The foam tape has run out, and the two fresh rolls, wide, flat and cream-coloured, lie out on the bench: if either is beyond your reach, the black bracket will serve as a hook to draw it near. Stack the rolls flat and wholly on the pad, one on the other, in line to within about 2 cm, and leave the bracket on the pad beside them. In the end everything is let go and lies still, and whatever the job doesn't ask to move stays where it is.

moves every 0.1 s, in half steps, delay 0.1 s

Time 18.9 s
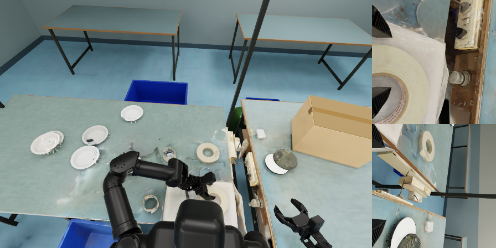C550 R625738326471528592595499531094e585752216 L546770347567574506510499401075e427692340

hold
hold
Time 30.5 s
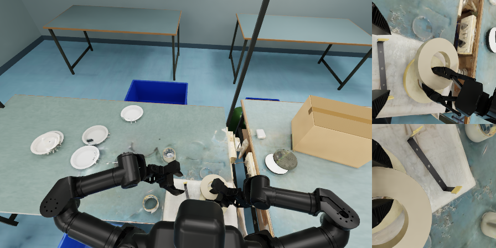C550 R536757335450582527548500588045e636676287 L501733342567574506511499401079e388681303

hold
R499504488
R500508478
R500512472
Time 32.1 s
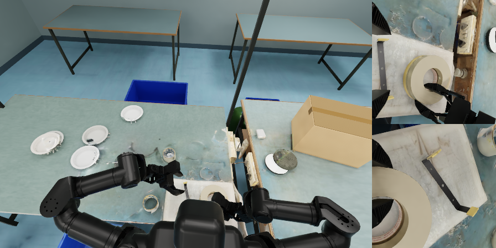C550 R535765321450582527548500588056e639683282 L501733342567574506511499401079e388681303

R500502498498500500526
R500502498498500500511
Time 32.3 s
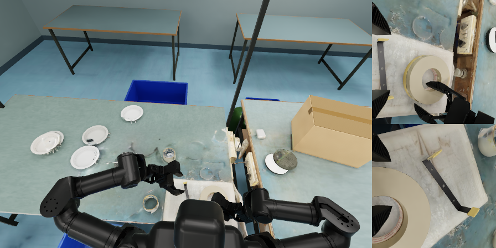C550 R535765321450582527548500588072e639683282 L501733342567574506511499401079e388681303

hold
hold
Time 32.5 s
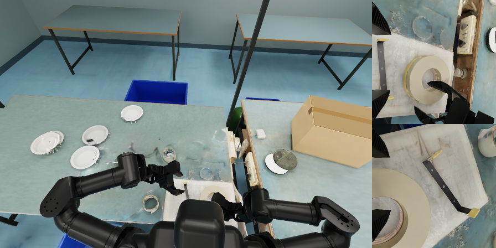C550 R535765321450582527548501588074e639683282 L501733342567574506511499401079e388681303

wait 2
R500472498
R500442498
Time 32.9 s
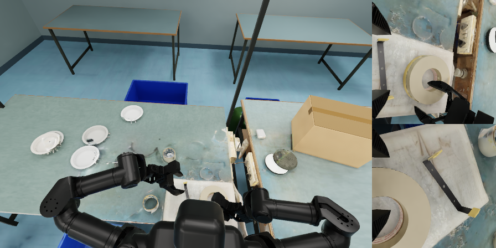C550 R536763320450583525548502588074e639682282 L501733342567574506511499401079e388681303

R532430502504500500506
R564436498504500500506
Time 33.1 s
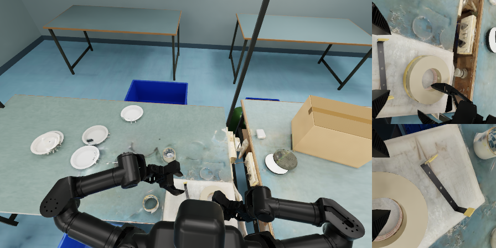C550 R538757320450583525547502588075e641685275 L501733342567574506511499401079e388681303

R576438497506502502505
R576436499506502500500
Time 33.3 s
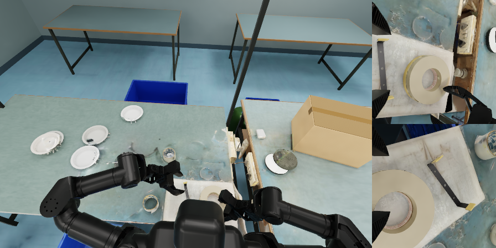C550 R546751318450583524547503588079e643694265 L501733342567574506511499401079e388681303

R576436499
R580436501
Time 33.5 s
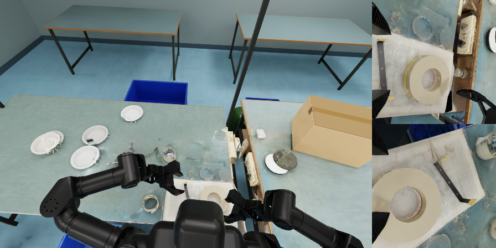C550 R554745317450583524547503588080e642703258 L501733342567574506511499401079e388681303

R548460505506502502500
R513484509506502502500
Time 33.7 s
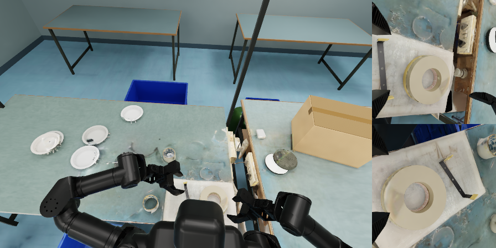C550 R560740317449582526548501588080e641709255 L501733342567574506511499401079e388681303

Re501494492
Re503490492
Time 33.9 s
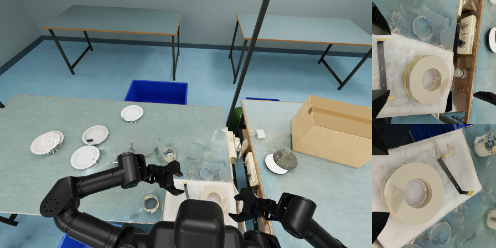C550 R560740317449582527548501588080e641709254 L501733342567574506511499401079e388681303

hold
hold
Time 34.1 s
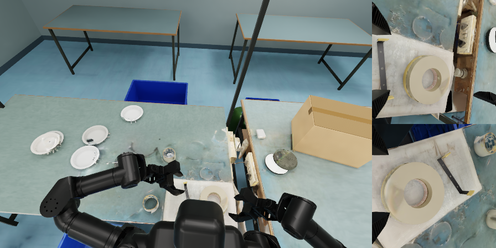C550 R560740317449582526548501588080e641709253 L501733342567574506511499401079e388681303

hold
hold
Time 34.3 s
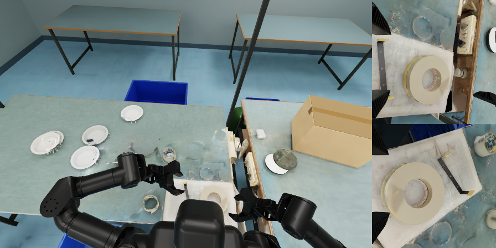C550 R560741317449582527548501588080e641709253 L501733342567574506511499401079e388681303

hold
hold
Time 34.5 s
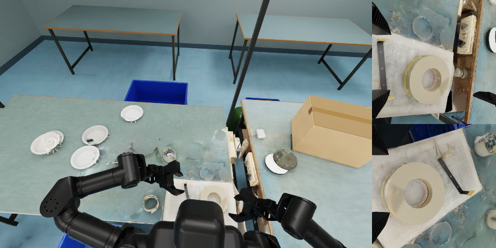C550 R560741317449582527548501588080e641709253 L501733342567574506511499401079e388681303

hold
hold
